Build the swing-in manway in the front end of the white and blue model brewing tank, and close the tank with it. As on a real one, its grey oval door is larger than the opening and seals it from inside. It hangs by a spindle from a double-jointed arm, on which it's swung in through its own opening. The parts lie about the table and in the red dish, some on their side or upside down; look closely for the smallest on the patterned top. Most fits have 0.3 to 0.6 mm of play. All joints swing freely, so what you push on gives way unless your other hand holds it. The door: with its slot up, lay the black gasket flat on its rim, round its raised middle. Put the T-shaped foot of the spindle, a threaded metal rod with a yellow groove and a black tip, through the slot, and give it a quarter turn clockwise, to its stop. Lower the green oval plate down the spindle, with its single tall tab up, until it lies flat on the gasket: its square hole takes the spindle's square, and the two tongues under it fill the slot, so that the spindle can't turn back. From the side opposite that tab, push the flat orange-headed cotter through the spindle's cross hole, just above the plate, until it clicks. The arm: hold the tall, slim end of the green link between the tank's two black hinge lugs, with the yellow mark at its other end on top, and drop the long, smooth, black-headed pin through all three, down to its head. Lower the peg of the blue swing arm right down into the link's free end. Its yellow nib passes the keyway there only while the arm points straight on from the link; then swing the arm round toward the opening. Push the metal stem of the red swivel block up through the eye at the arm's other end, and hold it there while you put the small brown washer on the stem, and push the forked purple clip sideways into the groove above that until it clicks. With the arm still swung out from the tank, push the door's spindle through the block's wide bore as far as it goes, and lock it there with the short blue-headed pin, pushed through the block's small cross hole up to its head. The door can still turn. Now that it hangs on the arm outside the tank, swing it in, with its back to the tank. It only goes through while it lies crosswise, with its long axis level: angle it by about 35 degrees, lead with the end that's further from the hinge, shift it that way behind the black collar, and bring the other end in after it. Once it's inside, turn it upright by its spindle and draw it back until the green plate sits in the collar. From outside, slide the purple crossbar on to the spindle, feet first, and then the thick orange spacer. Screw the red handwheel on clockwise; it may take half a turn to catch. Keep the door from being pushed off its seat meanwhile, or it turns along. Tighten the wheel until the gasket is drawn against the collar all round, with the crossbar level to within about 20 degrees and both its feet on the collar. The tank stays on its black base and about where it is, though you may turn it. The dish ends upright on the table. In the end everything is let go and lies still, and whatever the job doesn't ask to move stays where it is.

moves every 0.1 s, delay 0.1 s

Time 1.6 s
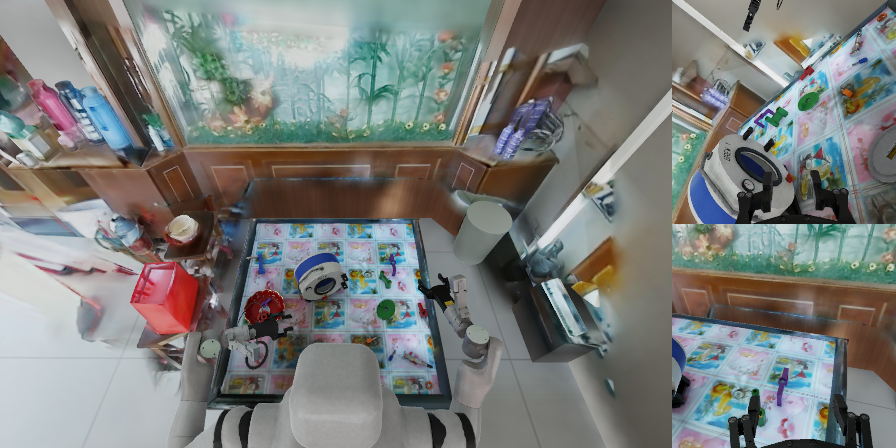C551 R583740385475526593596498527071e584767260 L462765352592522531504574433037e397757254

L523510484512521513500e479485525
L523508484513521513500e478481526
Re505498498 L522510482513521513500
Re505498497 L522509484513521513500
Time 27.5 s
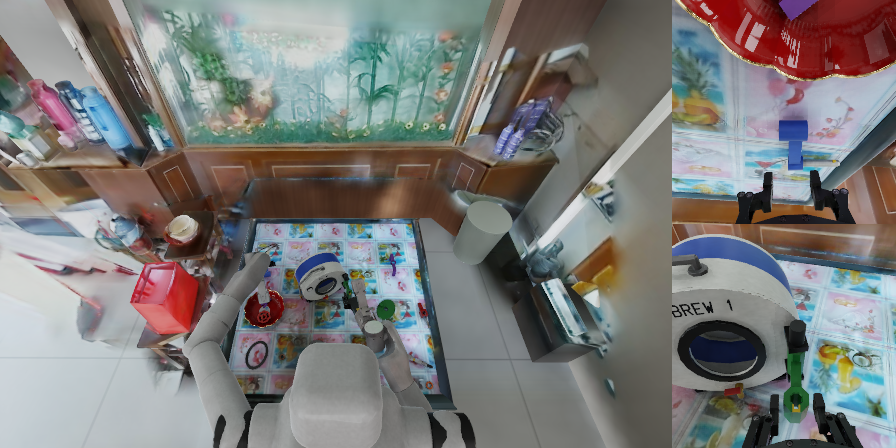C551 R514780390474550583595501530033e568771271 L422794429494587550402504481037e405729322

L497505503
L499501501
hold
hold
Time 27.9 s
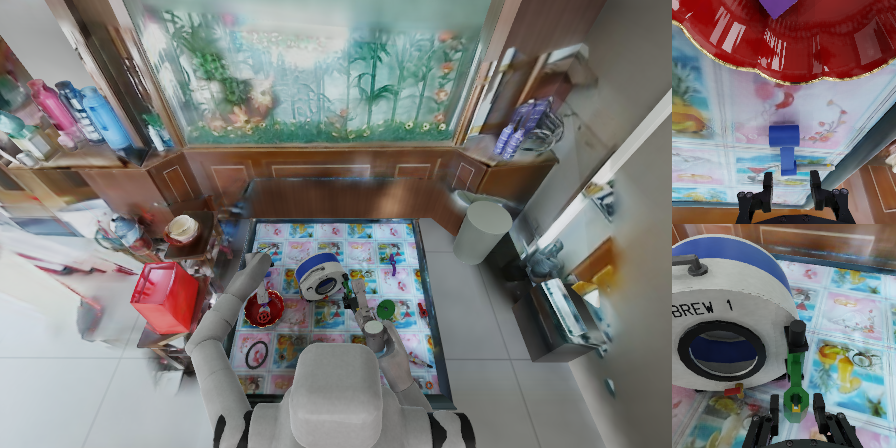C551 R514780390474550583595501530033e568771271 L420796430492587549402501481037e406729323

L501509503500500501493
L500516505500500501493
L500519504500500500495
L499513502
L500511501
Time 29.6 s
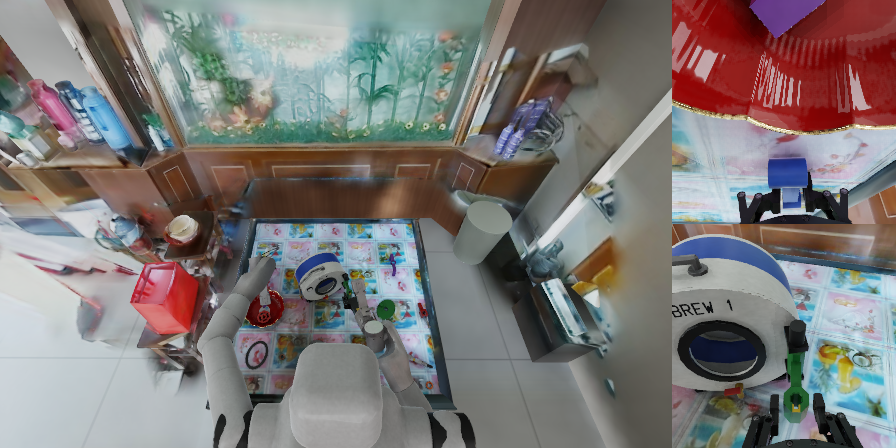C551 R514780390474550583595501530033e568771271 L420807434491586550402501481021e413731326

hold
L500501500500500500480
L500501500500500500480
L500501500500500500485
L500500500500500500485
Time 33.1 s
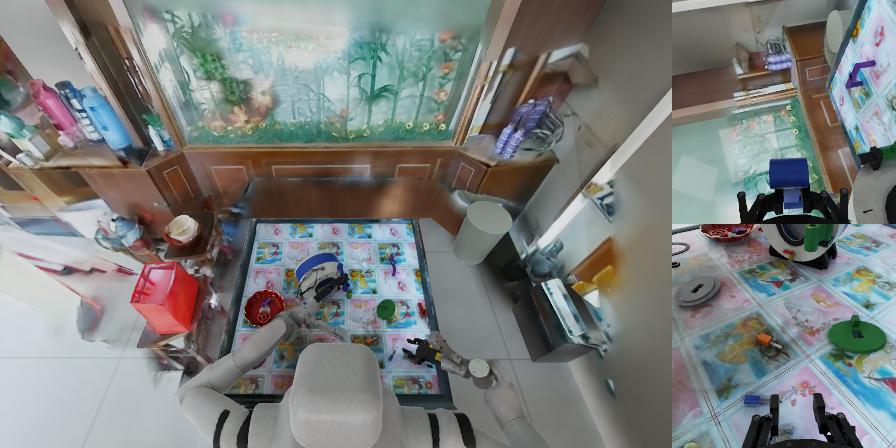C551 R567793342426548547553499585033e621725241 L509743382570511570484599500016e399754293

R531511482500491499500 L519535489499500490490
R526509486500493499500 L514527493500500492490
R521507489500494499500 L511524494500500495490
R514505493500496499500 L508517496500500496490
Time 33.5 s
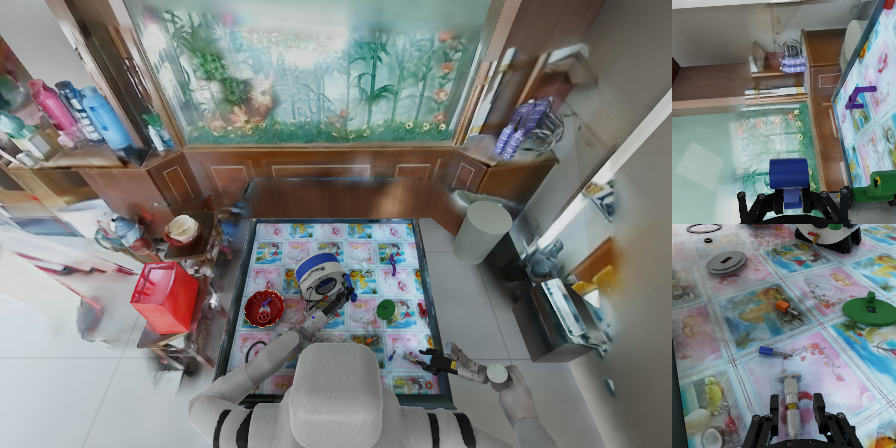C551 R578798333421549537542499591033e623723242 L516754379571501571497600501016e405761286

R511503496500497499500 L506512497500500497490
R505501498 L503505499
R502500501
hold
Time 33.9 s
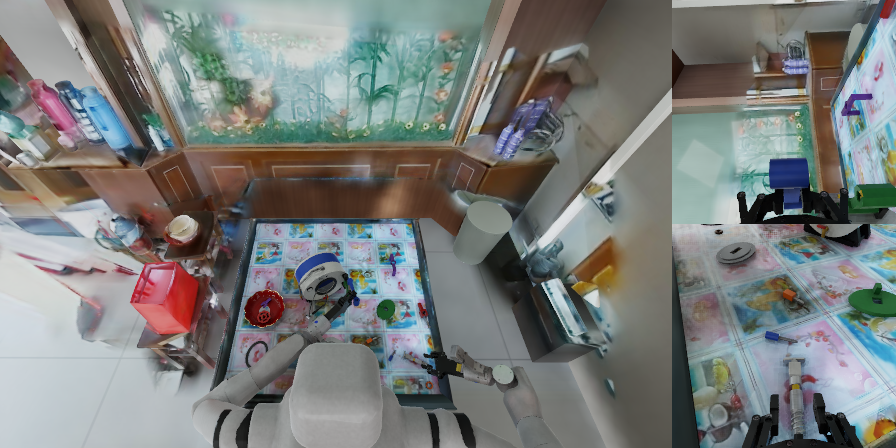C551 R581799331420549534539499592033e623722244 L518759378571499570500600501016e407763285

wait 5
L500502499
L500505499499500500490
L500508499
L501508499
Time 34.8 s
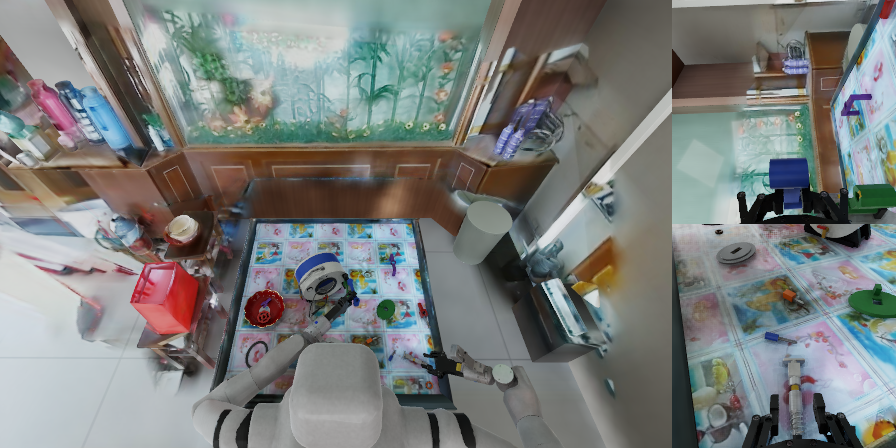C551 R581799331420549534539499592033e623722244 L518759377571499571500600501016e407763284

L501508499
L501507499
L500508499
L500508499
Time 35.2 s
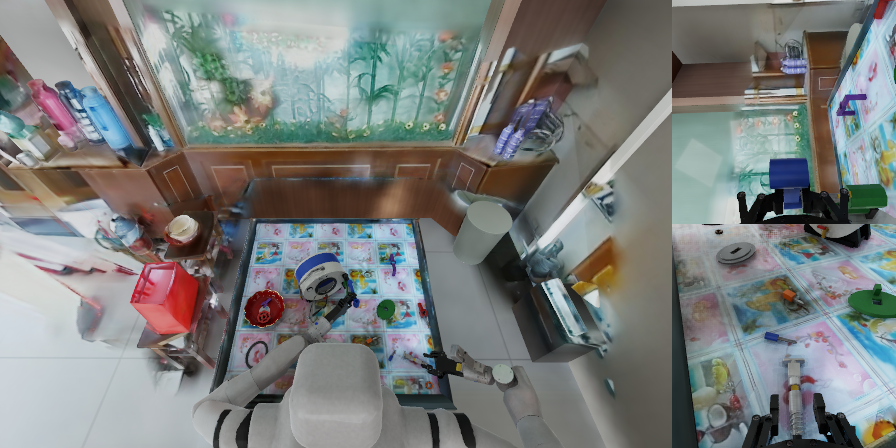C551 R581799331420549534539499592033e623722244 L518762377571499571500600500016e407764284

L500507500
L500508500
L500509500
L500508500
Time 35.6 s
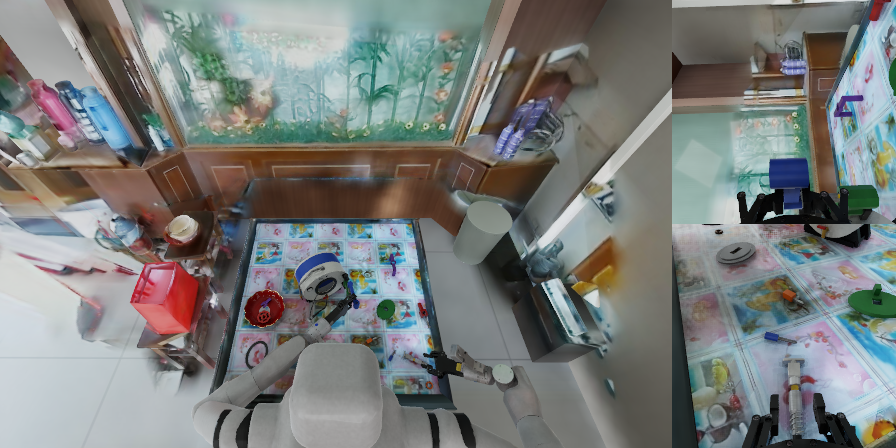C551 R581799331420549534539499592033e623722244 L518764377571499570500600500016e407764283

L500507500
L500508500
L500508500
L500508500
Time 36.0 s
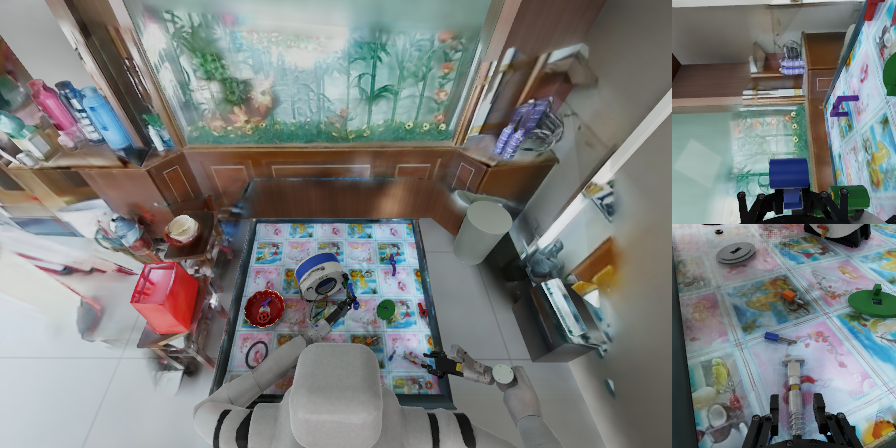C551 R581799331420549534539499592033e623722244 L518767377571499571500600500016e408764283

L500508500
L500507500
L499507500
L500508500
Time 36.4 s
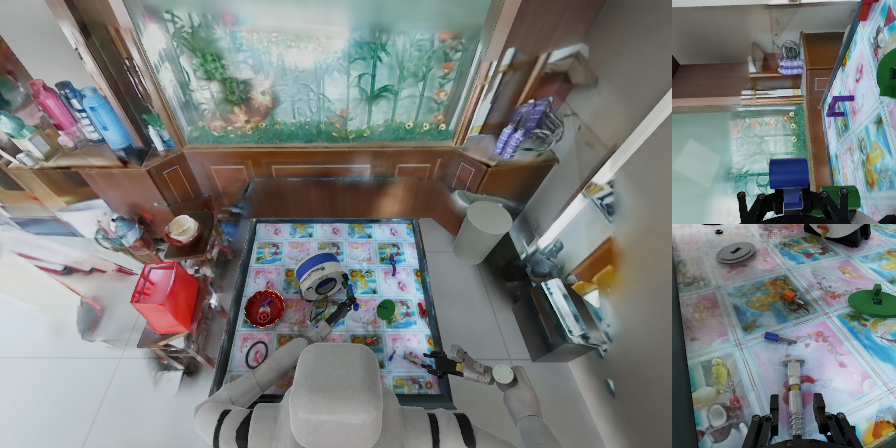C551 R581799331420549534539499592033e623722244 L518769377571499570500600500016e408765283

L500508500
L500508500
L500508500
L499508500
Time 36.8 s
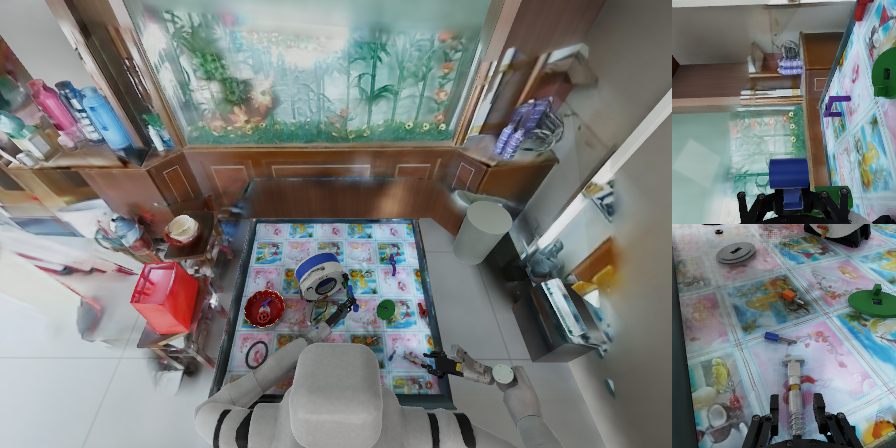C551 R581799331420549534539499592033e623722244 L518771377571499570500600500016e409765283

L499507500
L500508500
L500508500
L500505500
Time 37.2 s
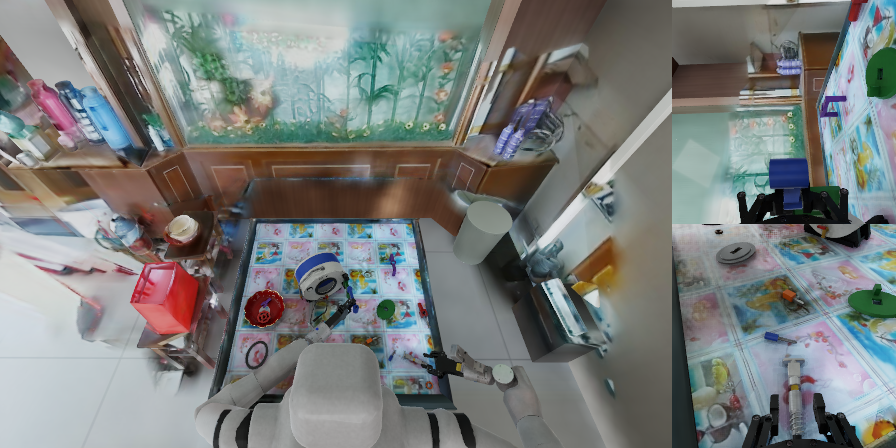C551 R581799331420549534539499592033e623722244 L518774377571499570500600500016e409765282

L500502500
hold
hold
L498501499500507500490
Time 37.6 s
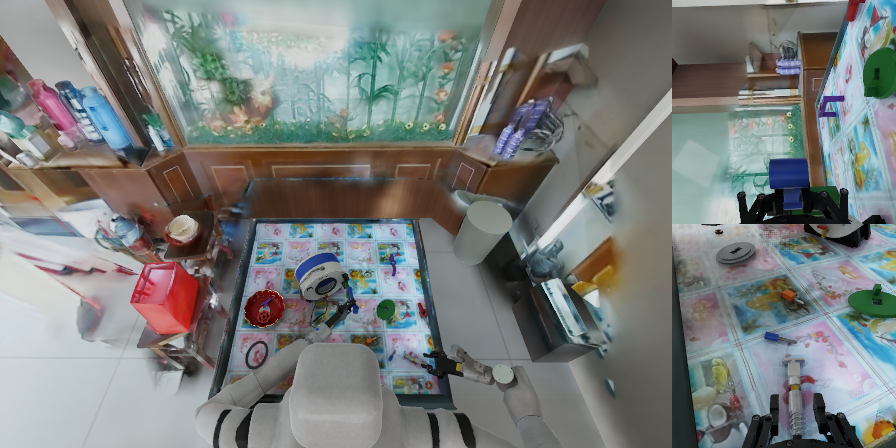C551 R581799331420549534539499592033e623722244 L518775377571500571500600500016e409765283

L496501499500515500490
L492500502500517501490
L491500504500517501490
L491500504501517501490
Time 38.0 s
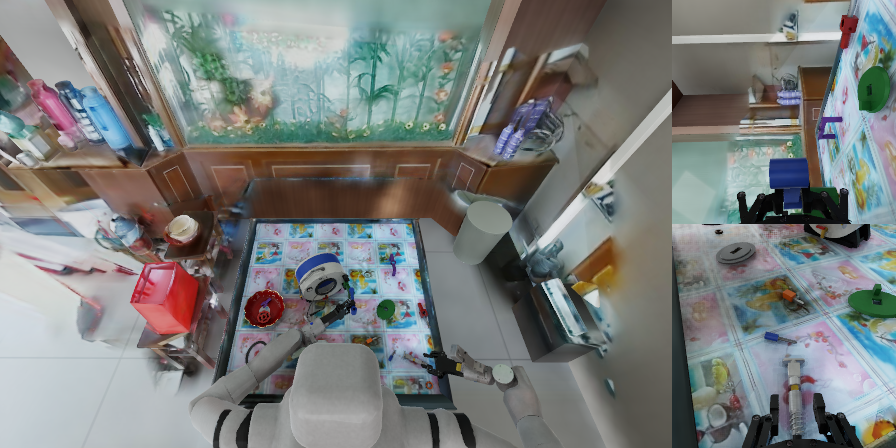C551 R581799331420549534539499592033e623722244 L517775376584499554501600499016e405761287

L492500505501517501490
L492500506500517501490
L493500507500517501490
L496500506500510501490
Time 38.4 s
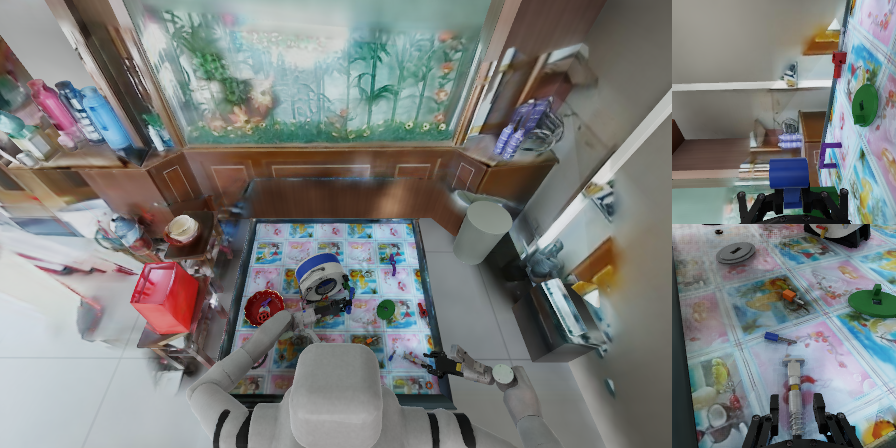C551 R581799331420549534539499592033e623722244 L515775376595499530501600499016e404756296

L498500505
L499500503
L498500502
L498500502
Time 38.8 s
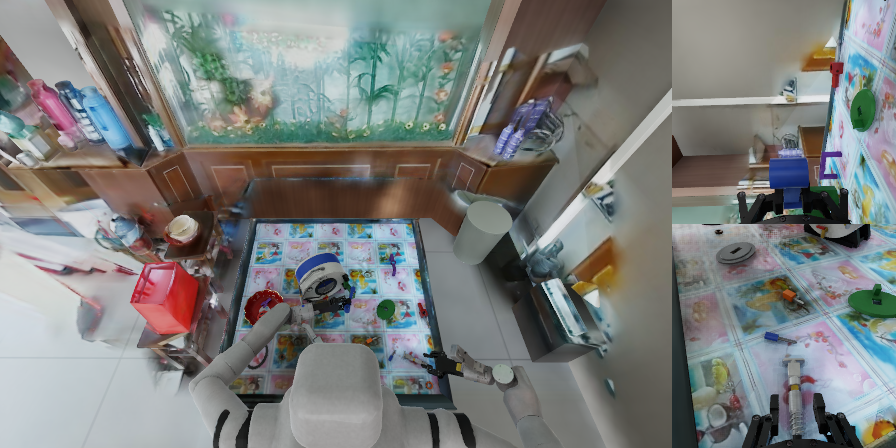C551 R581799331420549534539499592033e623722244 L514775377597500524500600499016e405755300

L498500502
L498500502
L498500502
L498500502
L499500502
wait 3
L497502500501499500517
L495503500501499500517
L496502499500500500514
L500500498
L493499495
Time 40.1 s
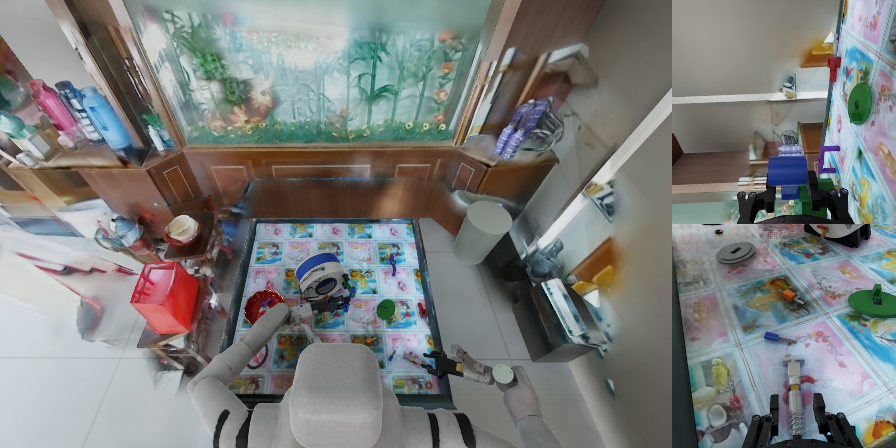C551 R581799331420549534539499592033e623722244 L512776378597500526499600500031e404754299

L486498493
L482498491
L483498490
L476503485500505509494
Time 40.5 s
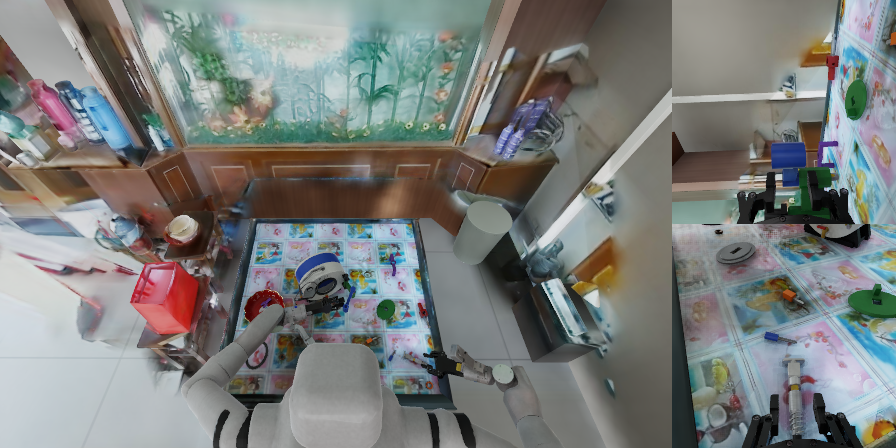C551 R581799331420549534539499592033e623722244 L506775377597500526499600500032e400752297

L470508480501508518494
L466507480502509522500
L467509477502510523500
L467509477503511524500
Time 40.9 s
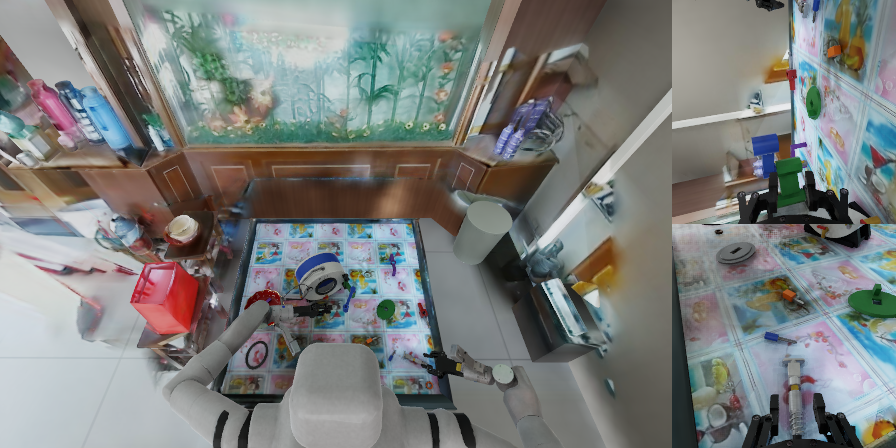C551 R581799331420549534539499592033e623722244 L493779370595525516474597503026e391743295

L466509477502511524500
L466508477502511524500
L466509477502510524500
L465509476501509524500
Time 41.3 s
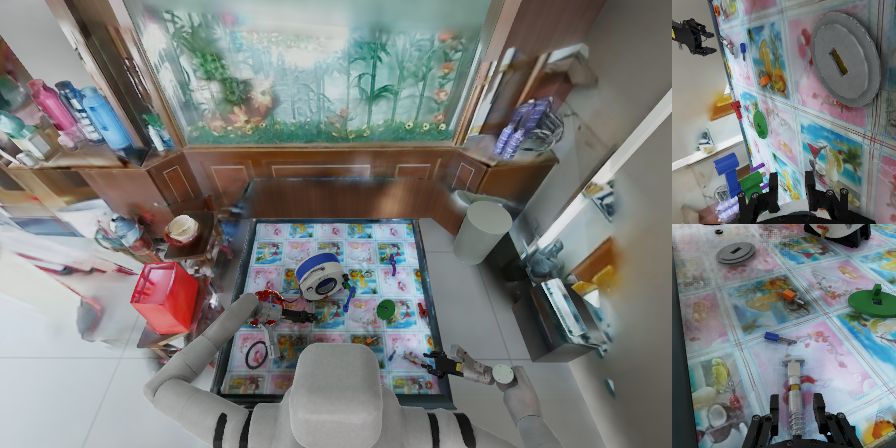C551 R581799331420549534539499592033e623722244 L478784362582557505443581512026e384732294

L464510475501508525500
L462511475500505525500
L461511473500503525500
L461511474499502524500
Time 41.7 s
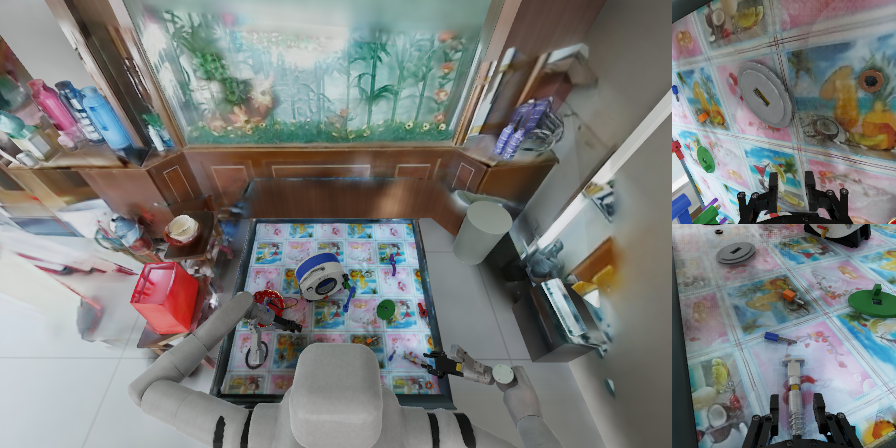C551 R581799331420549534539499592033e623722244 L461789354555583501418554518026e379724291

L464510475499501523500
L468510478499500521500
L472509478499500518500
L476508481499501516500
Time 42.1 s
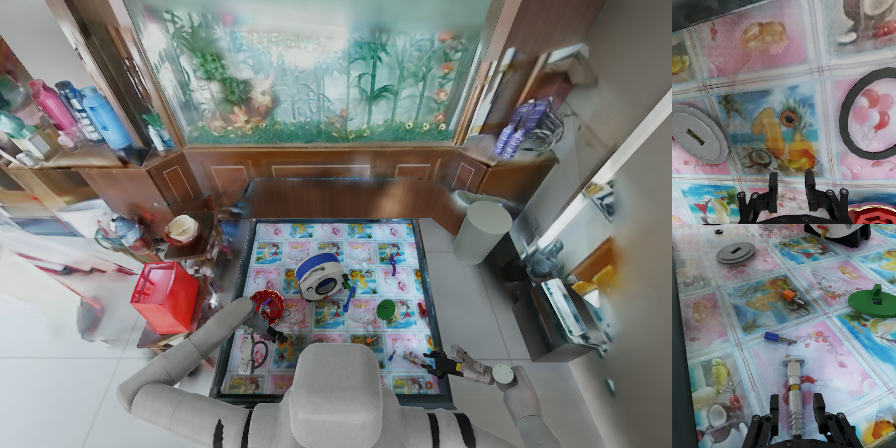C551 R581799331420549534539499592033e623722244 L445794345525597501405525517026e377718288

L479507483499501514500
L484506487499501511500e498492500
L487505488499500509500e499491500
L490502492500500506500
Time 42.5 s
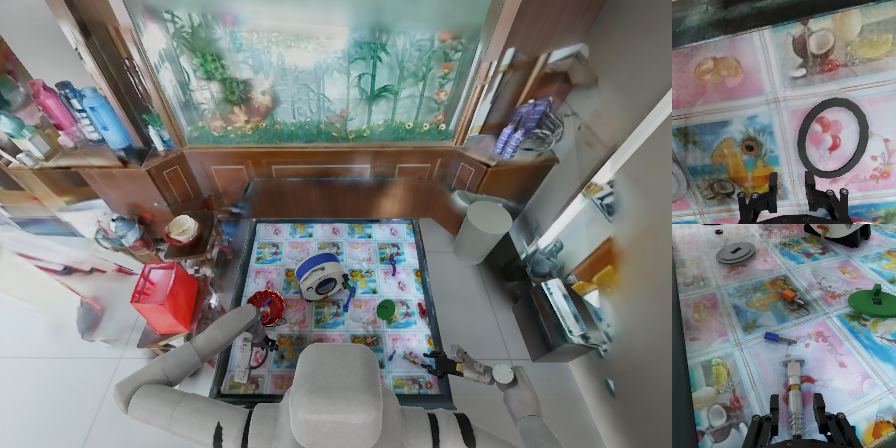C551 R581799331420549534539499592033e623722244 L435797340506600500402506517026e376716288

L494502493500501504500
L497502496
L501501497
L502500498
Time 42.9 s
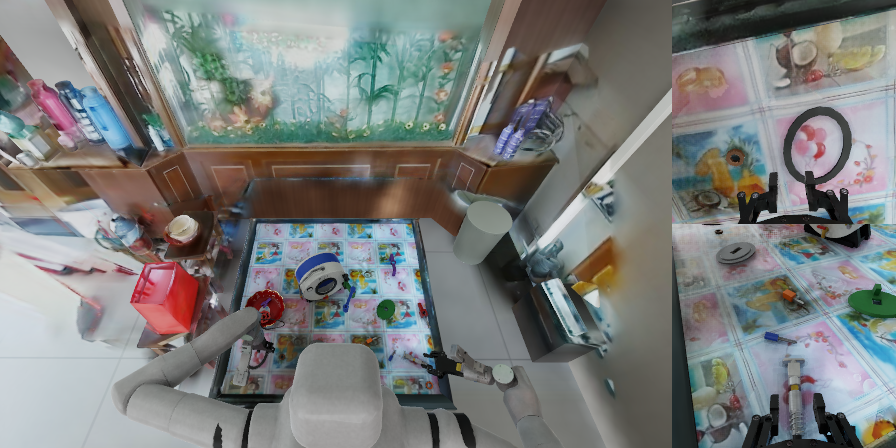C551 R581799331420549534539499592033e623722244 L432797339501600501401500516026e376715287

L502501498
L502501498
L502501498
L503501498
L503501498
L502500498
L502500498
L502500498
L501500498
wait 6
R497507502501501500495 L500511499500500500491
R494513503501501499495 L500519499500500500491
R492513503 L501521498499500500494
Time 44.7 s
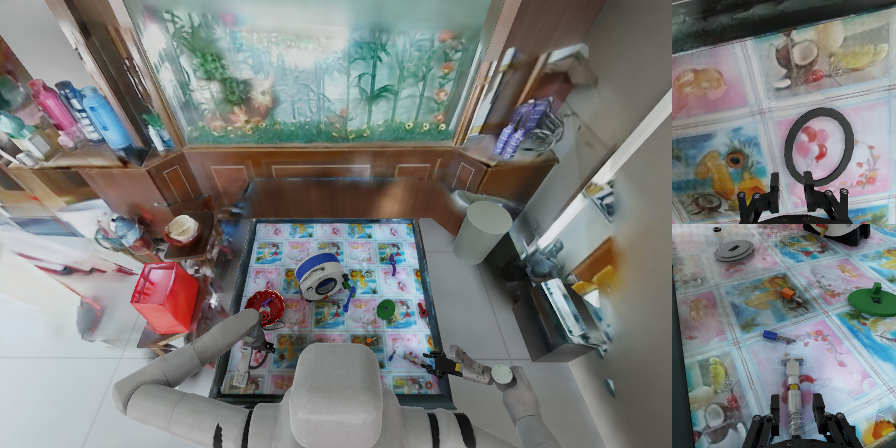C551 R581801332421550535539498592031e623723244 L433800338501600501401500517021e376715287

R495507503 L501514499
R496506503 L501511499
R497507502 L500510500
R496507502 L500510499
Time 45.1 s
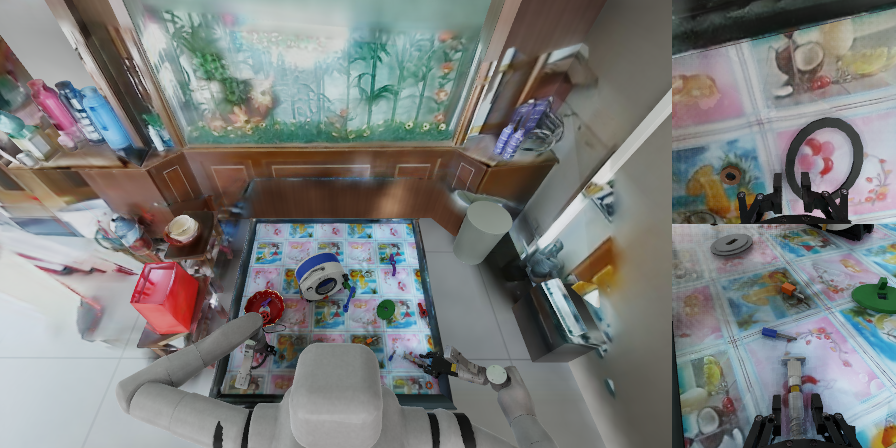C551 R579804333421550535539498592029e622726245 L433805338500600501402500518018e377717288

R497506502501500500500 L500509499e501497504
R497505502 L500508499e501497504
R497504502 L499506502
R496503502500501500492 L500505502
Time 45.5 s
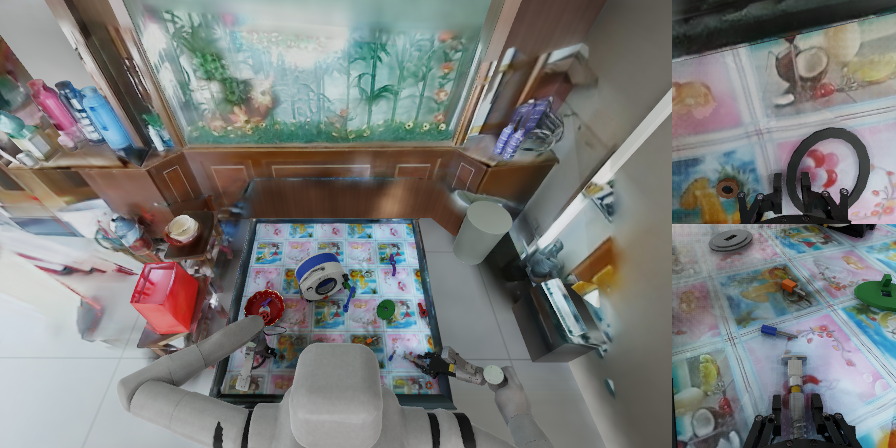C551 R578806333421550535539497592029e622728246 L433809338501600500402500517018e377717289

R496503502500501500492 L501506501
R496502501500500500492 L500504500500500500495
R498501500 L500502500500500500495
L500501500
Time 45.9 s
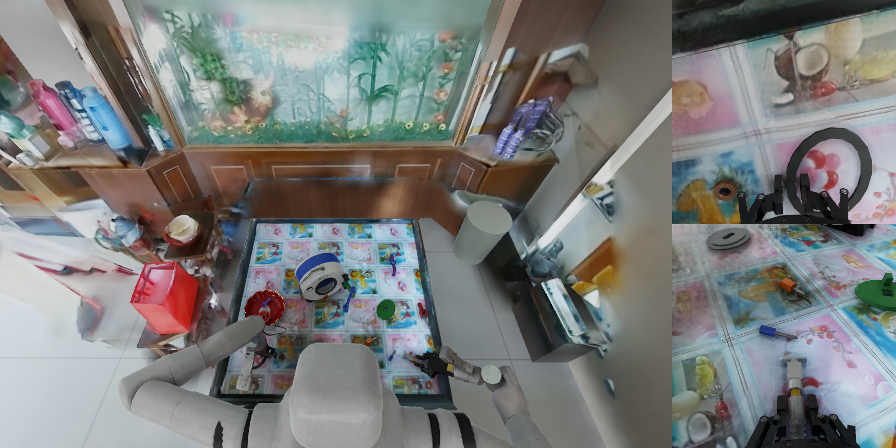C551 R577807334421550536540497592020e621729246 L433810338500600501402500518015e377717290

hold
hold
hold
R499500500500500500482 L500500500500500500487
R499500500500500500482 L500500500500500500487
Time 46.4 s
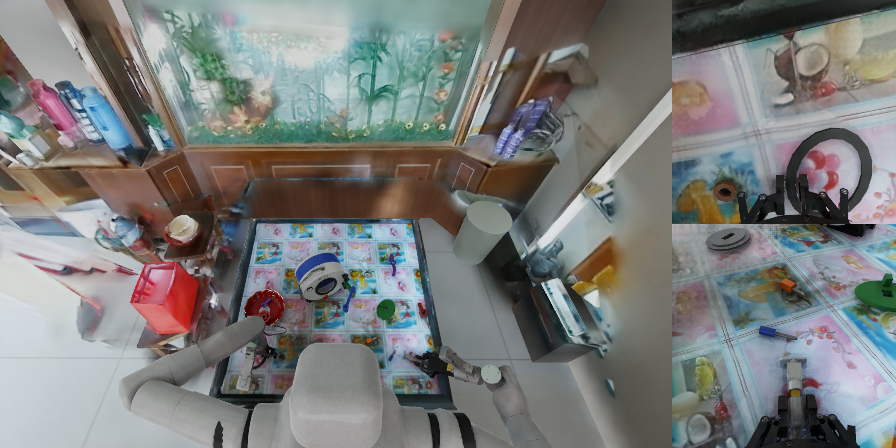C551 R577807334421550536540497592017e621729246 L433810338500600501402500518012e377717290

R500500500500500500487 L500500500500500500491
R500500500500500500487 L500500500500500500491
R500500500500500500487 L500500500500500500491
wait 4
R500487500
R500474500
R495476501507497498490
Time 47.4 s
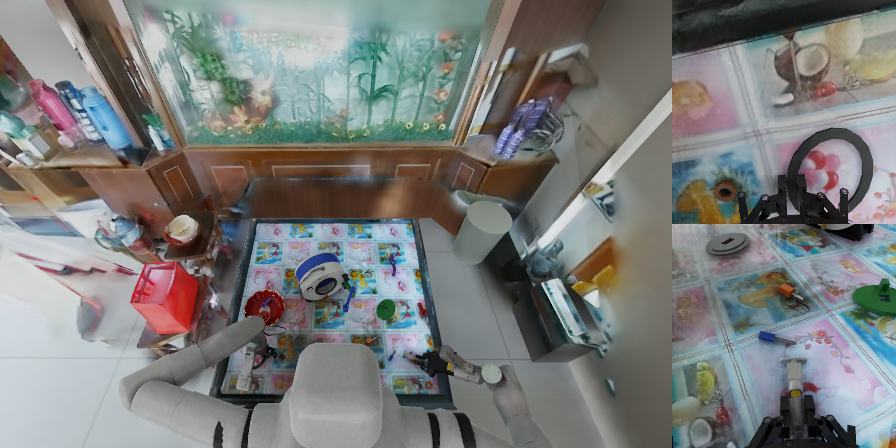C551 R576804335421550536540497592015e622728245 L433810338500600501402500518010e377717290

R488485500513494496490
R482487503518492495490
R479485506522491494490
R478484507523490495490
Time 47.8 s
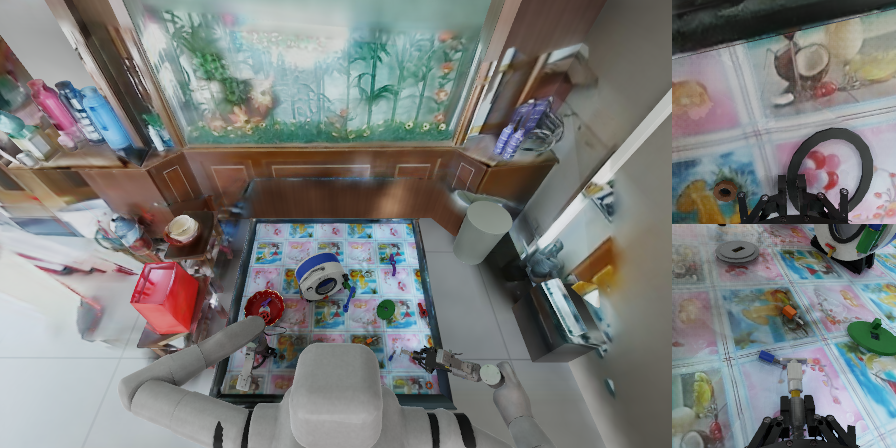C551 R572797336422548539530474592015e622725242 L433810338500600501402500518010e377717290

R478484508523490495490
R478484511524490495490
R478483511525489496490
R479483511524488496490
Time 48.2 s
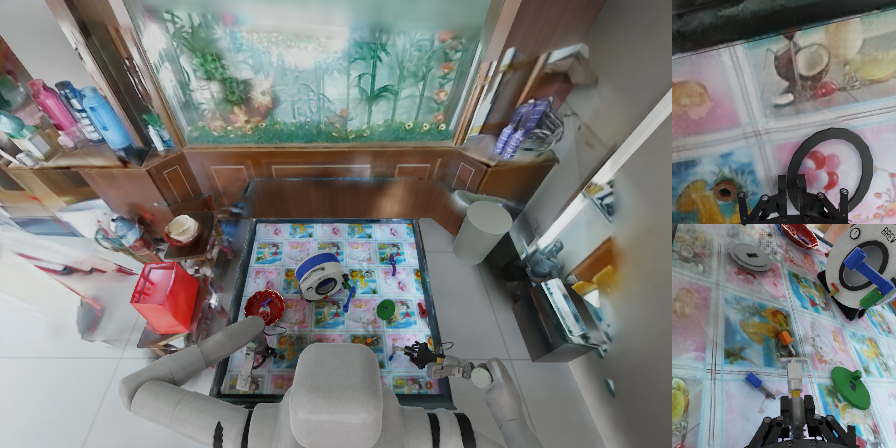C551 R563792339420542542512442581015e618731240 L433810338500600501402500518010e377717290

R480483512523488496490 Le500495503
R480482513524487497490e484528507 Le500494503
R480482512524487497490e483529511
R481483513523486497490
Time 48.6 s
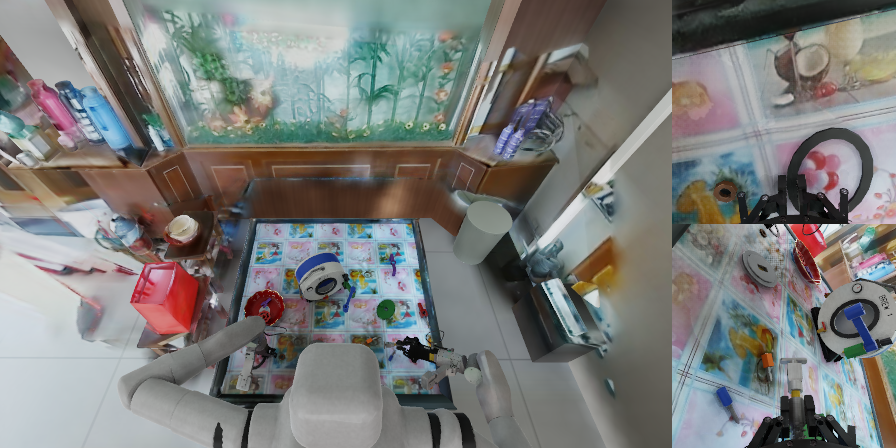C551 R555786342415536539492418557015e613740242 L433810338500600501402500518010e377716290

R482484512522485497490
R484485513520486498490
R486486512519487498490
R489490507517486496490
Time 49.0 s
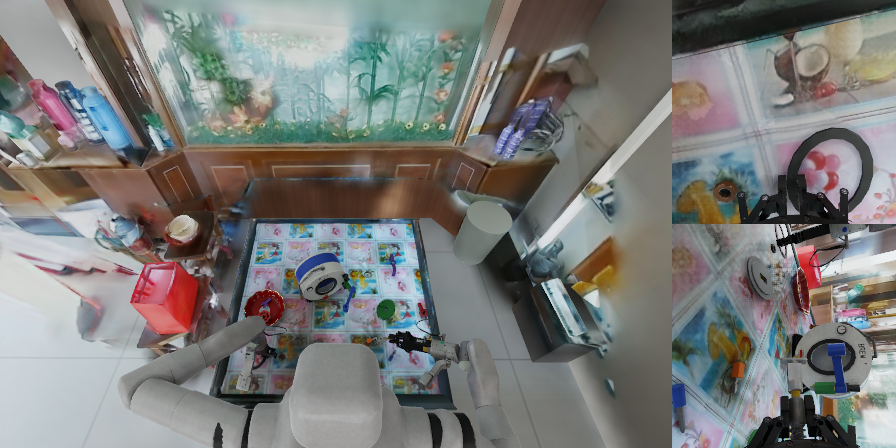C551 R548781346409530531478406527015e610748250 L433810338500600501402500518010e377716290

R492492505516485496490e523477532
R492492505516484496490e516483534
R492492506518482495490
R490490507519481495490
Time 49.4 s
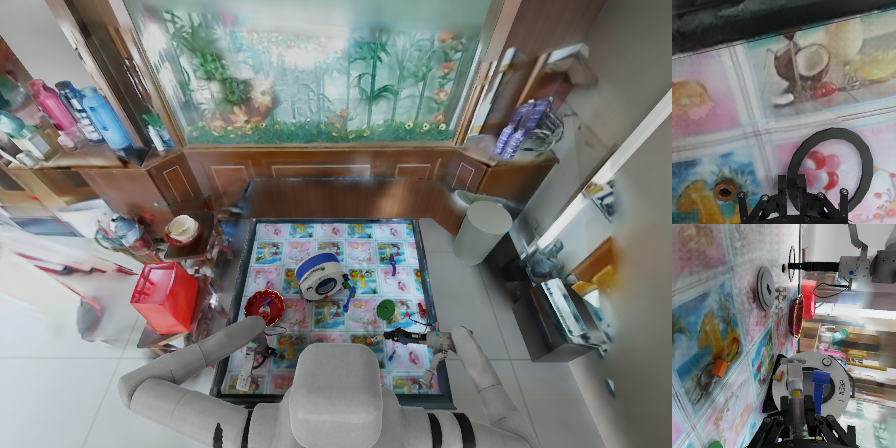C551 R544779347406530516469405498015e617741262 L433810338500600501402500518010e377716290

R488488508519481497490e508484538
R488489507519481497490e510477539
R492492506519481494490
R491491507520481495490
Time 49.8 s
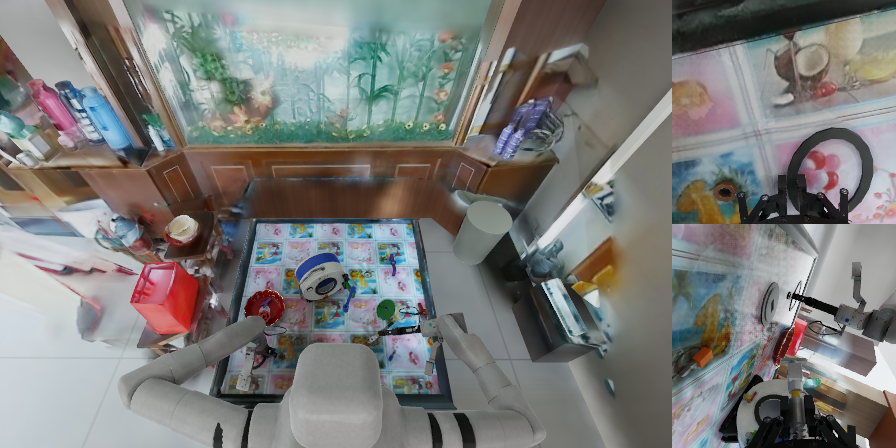C551 R539777348406534498469412465015e620737276 L433810338500600501402500518010e377716290

R489490506519481496490
R487490505518480496490e497484533
R487490505519480497490e497481533 Le500495503
R489490506520480496490 L500488500e499491500
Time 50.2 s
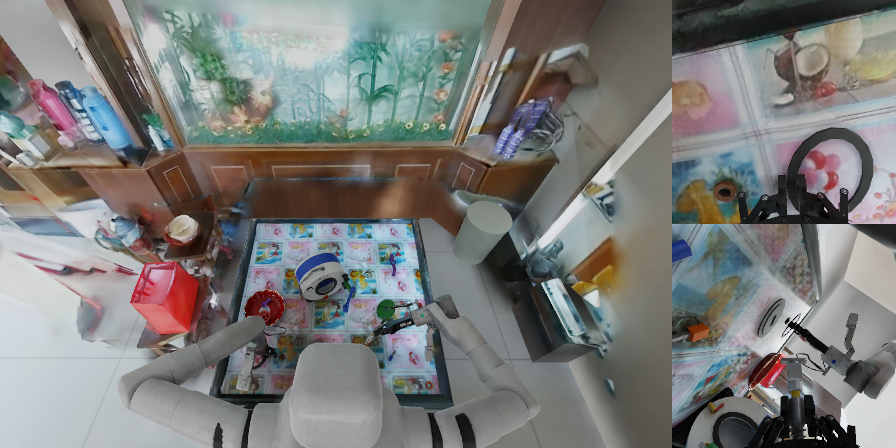C551 R535775349412543481478427435015e619733289 L433810338501600501402500518010e377715290

R488490505519480496490 L500476500
R486489504519480497490 L512475504501494498491
R486489504519481497490e495476527 L525479508501488497491
R487489504519481496490 L540482510501483496491
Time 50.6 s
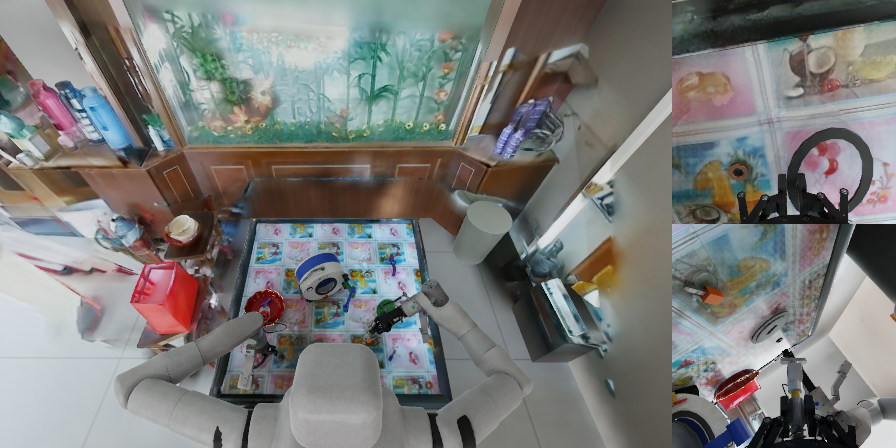C551 R530773350422555470496448415015e616727300 L436802337502600500401502510010e377713291

R488488506520480496490 L549482511501480494491
R487487505520480496490 L554486511501479495491
R487487506520480496490 L556490512501477497491
R486486506519481497490 L556497509500479498491e529505546
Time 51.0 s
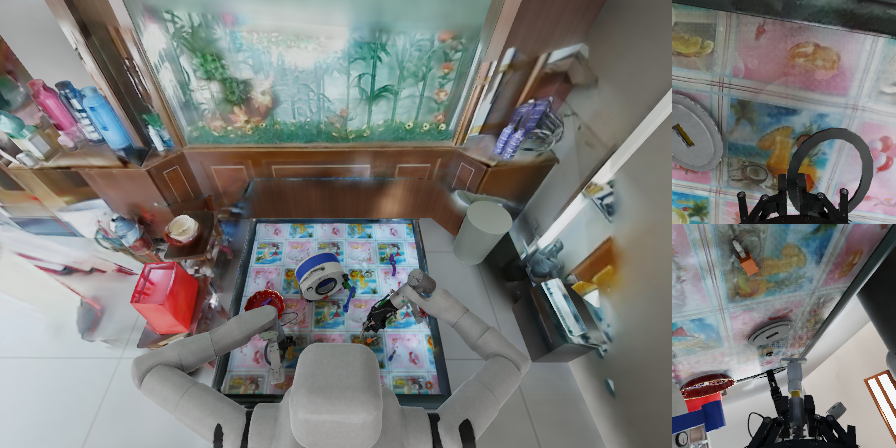C551 R526770352435568467520473406015e614717309 L455796341508600503403508477010e383715302

R487486507518482497490 L553503508499480500491e535503547
R487486506516483497490e489475516 L545508509498482503491
R488488505515485497490 L542510507498484503491
R489489506513488497490 L536511505498486503491
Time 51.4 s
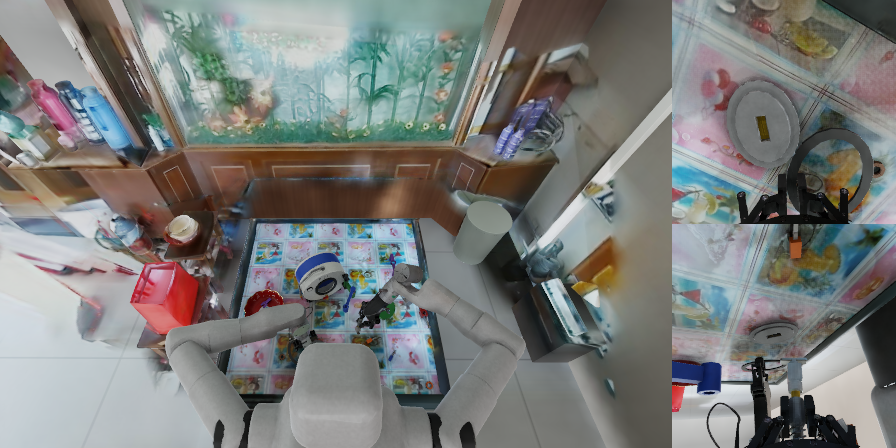C551 R521765354447579469542493410015e610709316 L475798344506600504414507449010e397718319

R490490504511489498490 L532511503498488503491e537498528
R492492504509491498490e493477508 L526510503498491502491e532491524
R493493504508492498490 L520507506499493503491
R495494503506494499490 L514505504499494502491
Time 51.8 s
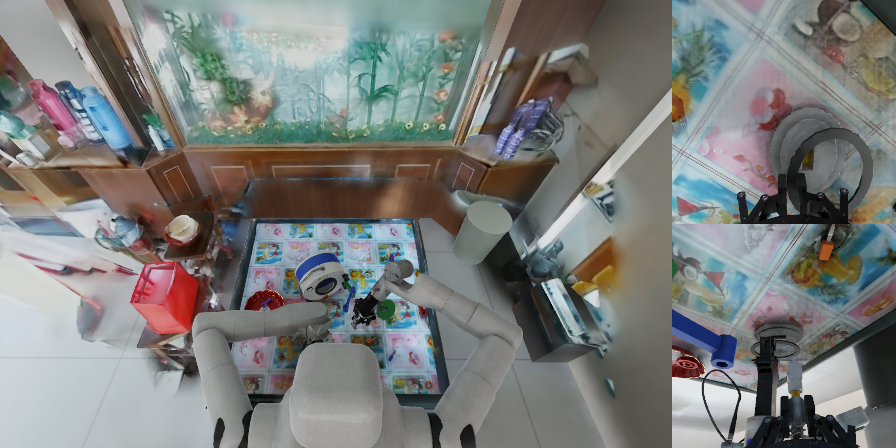C551 R517762355454585474555504417015e607702320 L487802345502600502424502435010e410719329

R496496501504496500490 L511504501499496501491
R499498501e499485501 L506503499e509491507
Re499487500 L503501499e506489505
R501498502 L499499503
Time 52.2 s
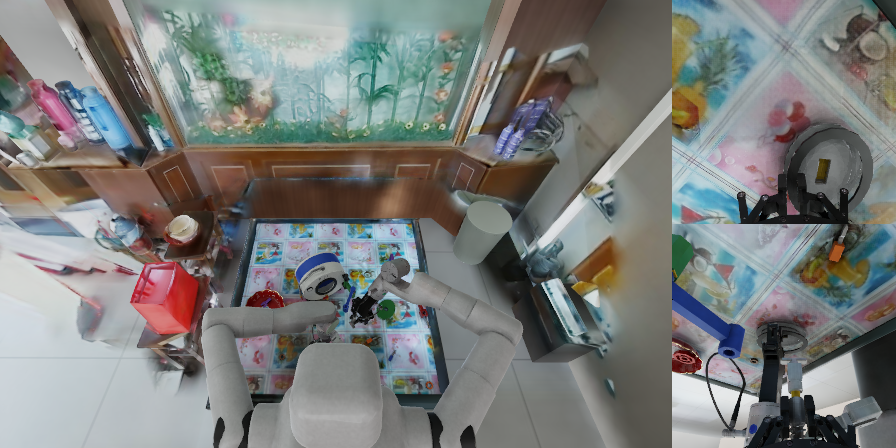C551 R516761356456586475559507420015e605698321 L491803345501600500427501431010e416718332

hold
hold
hold
L501503500
L501506500500501501491
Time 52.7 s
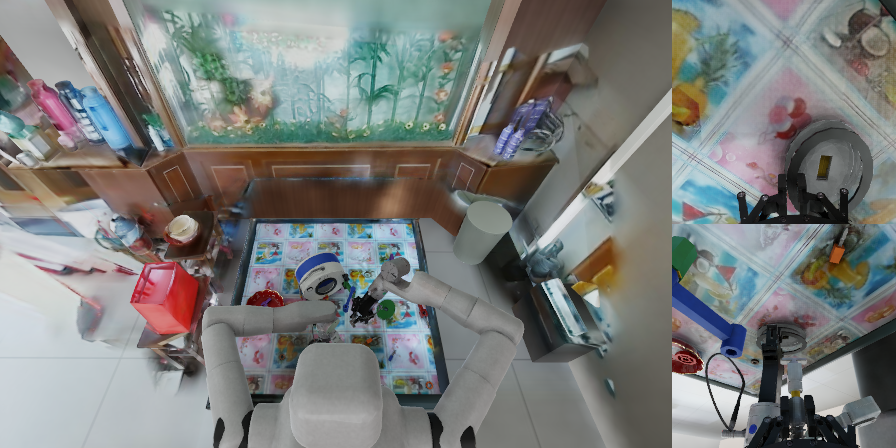C551 R516761356456586476559507420015e605697321 L490803346500600501427501431010e416716332

L500507500e506490505
L500507499e506487505
L498505503
L499504501
